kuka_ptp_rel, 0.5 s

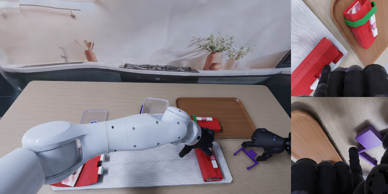R joints -52 -20 13 -51 -75 -29 -52, 395 -491 21, -16 14 -98, -86 -51 7, 51, tips -10 -126 206, -10 -188 196, -10 -146 111, 0 -145 100, 18 -139 91. L joints 30 -91 -1 -71 83 -32 -14, 396 -207 89, 7 14 -99, 14 -98 -13, 92, tips -27 86 210, -17 204 208, -2 137 116, 12 137 103, 26 136 94. Camera 84 -9 698, 69 0 -72, -1 -100 0

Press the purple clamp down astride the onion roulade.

R: PTP_REL {A1 0.10, A2 -0.53, A3 -0.08, A4 0.88, A5 -0.19, A6 0.02, A7 -0.45}
R: GRIP(49.4)
L: GRIP(94.5)
L: SET_index({index_x -0.9, index_y 0.8, index_z 0.0})
